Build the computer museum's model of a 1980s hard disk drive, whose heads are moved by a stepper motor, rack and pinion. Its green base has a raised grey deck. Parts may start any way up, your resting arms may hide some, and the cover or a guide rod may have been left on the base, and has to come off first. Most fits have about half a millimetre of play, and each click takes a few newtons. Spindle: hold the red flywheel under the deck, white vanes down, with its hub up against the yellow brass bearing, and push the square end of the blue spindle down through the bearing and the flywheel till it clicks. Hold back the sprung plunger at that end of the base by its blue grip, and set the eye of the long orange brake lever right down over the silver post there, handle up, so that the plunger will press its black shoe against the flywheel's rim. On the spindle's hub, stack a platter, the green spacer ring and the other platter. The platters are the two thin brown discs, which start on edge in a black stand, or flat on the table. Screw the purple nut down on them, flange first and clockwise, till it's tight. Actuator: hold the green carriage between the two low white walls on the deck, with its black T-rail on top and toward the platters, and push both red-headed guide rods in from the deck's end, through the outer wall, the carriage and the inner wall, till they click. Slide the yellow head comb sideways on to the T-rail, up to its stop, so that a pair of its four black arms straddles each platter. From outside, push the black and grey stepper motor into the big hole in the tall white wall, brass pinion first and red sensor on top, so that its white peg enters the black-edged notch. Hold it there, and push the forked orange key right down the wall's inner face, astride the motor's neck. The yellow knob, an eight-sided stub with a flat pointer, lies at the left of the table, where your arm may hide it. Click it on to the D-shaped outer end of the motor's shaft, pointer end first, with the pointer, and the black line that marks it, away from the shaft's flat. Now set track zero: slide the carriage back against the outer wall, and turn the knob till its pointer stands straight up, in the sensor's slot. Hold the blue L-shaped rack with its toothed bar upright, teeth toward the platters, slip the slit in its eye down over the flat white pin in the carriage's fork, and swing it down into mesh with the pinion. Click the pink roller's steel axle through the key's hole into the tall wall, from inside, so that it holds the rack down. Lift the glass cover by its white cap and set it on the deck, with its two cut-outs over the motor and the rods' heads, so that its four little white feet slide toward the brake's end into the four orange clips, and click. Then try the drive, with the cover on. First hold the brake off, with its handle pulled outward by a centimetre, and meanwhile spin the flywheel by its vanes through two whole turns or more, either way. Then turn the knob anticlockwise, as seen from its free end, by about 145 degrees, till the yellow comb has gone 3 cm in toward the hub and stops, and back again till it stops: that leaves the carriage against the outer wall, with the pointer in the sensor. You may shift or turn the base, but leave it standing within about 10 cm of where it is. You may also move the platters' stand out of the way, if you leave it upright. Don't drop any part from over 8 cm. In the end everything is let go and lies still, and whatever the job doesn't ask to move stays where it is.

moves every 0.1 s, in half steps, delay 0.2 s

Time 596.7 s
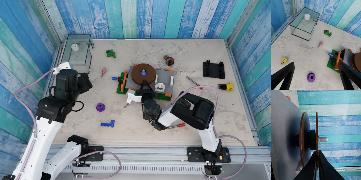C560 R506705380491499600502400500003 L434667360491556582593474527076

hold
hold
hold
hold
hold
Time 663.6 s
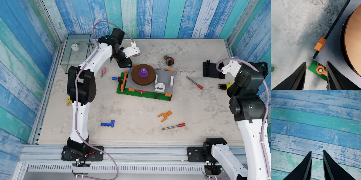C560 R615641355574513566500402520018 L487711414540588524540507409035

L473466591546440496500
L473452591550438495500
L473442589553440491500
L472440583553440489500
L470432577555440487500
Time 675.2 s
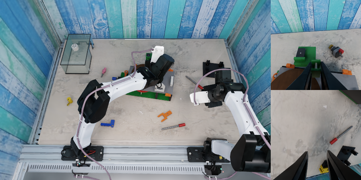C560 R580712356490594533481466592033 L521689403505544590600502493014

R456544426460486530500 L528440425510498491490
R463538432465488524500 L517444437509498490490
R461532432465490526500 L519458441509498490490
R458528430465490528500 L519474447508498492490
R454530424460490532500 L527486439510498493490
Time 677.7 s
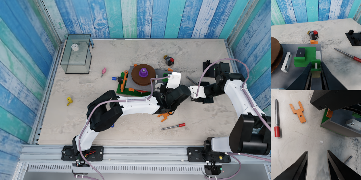C560 R564707358448583518488472595033 L541702378517539590598499481014

R501414514505512510500 L494500500
R501414512505512510500 L496500500
R496440498499508510500
R498440502501508510500
R502438508503508510500
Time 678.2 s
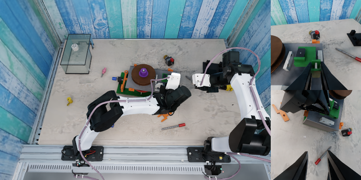C560 R567691367450580533495460591033 L540702378516539591599500483014

R507422522511510511500
R508420530513510511500
R508428532511510511500
R508432536511510511500
R510432539511510511500
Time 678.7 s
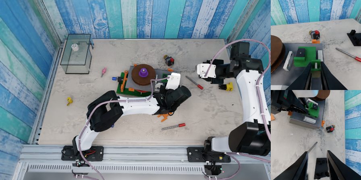C560 R570677374453575546500448585033 L540702378516539591599500483014

R512430541513510511500
R514426545518508509500
R514426543520508509500
R514430539518506509500
R510438535516506509500
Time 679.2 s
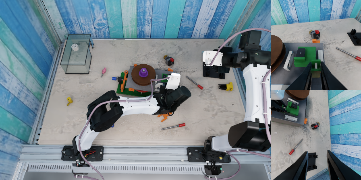C560 R574663382456568559507437577033 L540703378516539591599500483014

R508448530514504509500
R503464522508502508500 L502496500
R503470518508502508500 L502496500
R501472516506500508500 L502496500
R501474514506500508500 L502496500
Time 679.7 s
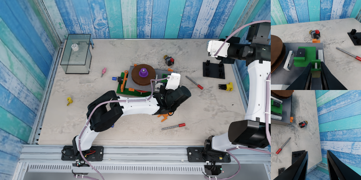C560 R577652387459561568511429570033 L540703377515539591599500483014

R499474514506500506500 L502496500
R499478512506498506500 L502496500
R499480514504498506500 L502496500
R501480514504498506500 L502496500
R499484514504498506500 L502496500
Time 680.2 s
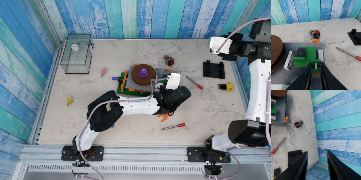C560 R578647389460558571512426566033 L540703377515539591599501483014

R498490508502498506500 L502496500
R496494508502498508500 L502496500
R496494508502498506500 L502496500
R496494506500498506500 L502496500
R496496506500498506500 L502496500
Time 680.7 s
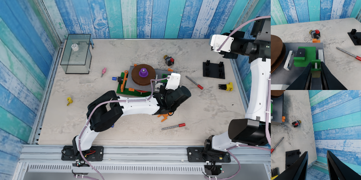C560 R579646390461556573513425565033 L540703377515539591599501483014

R496498504500498506500 L502496500
R496500502 L502496500
L502496500
L502496500
hold
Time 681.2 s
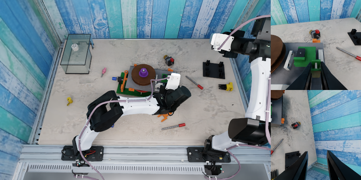C560 R578645390459555573514425565033 L540703377515539591599501483014

hold
hold
L502496500
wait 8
R507516514498502508500 L502506502502500496490
R515532527495506514500 L504512504504498492490
R522560533489510521500 L504518504504498494490
R526588533481512525500 L502524504504498494490
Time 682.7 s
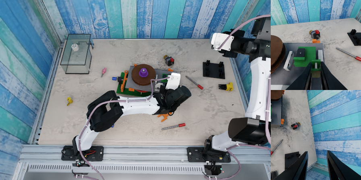C560 R579645391458554573516425564033 L540702378516539591599500483014

R524592531479512525500 L500534502
R525590525479512525500 L498542500500498502490
R523588519481510525500 L494550500
R523592515481510525500 L494556500500498506490
R522596509479512525500 L494556500500498506490
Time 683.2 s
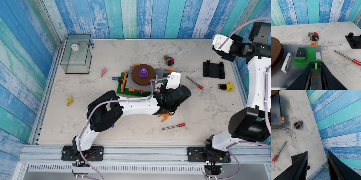C560 R584660397457557571531436570033 L541701378517537591598496483014

R518596505479512525500 L494554500500498506490
R518596501479512525500 L494552500500498506490
R516596495479512527500 L494552500500498506490
R516598491479512527500 L494554500498498508490
R513598487479512527500 L496548500498498508490
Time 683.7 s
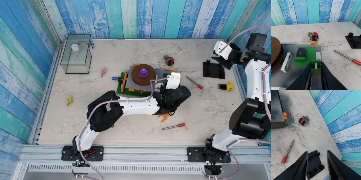C560 R590677398456559567545450574033 L541702378517536591598496483014

R511596483479512527500 L496532500
R507596476478512529500 L496512500
R507592474481512527500
R504592470480514529500 L500492502
R502592468480514529500 L498494500
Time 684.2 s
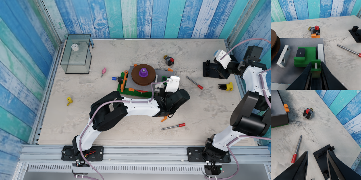C560 R594695396453561564559468574033 L540709378516539591599500483014

R500586466481514527500 L498494500
R498586466481514525500 L498496500
R496582468483512523500 L500496500
R492576470485512523500
R491564474487508519500
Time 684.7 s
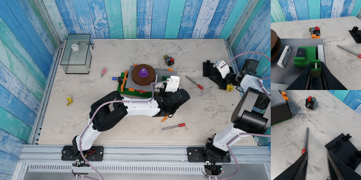C560 R596711391451562562570485570033 L540709378515538591599500484014

R485550477489504515500
R481542483491500512500
R477540481491498510500
R475540479490498509500
R475538479490498509500
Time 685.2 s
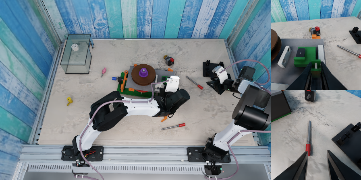C560 R596720388451562561574493567033 L540709378515538591599499484014

R475536479490498509500
R475536479490496507500
R473536479488496507500
R473532479490496507500
R473528479490496507500
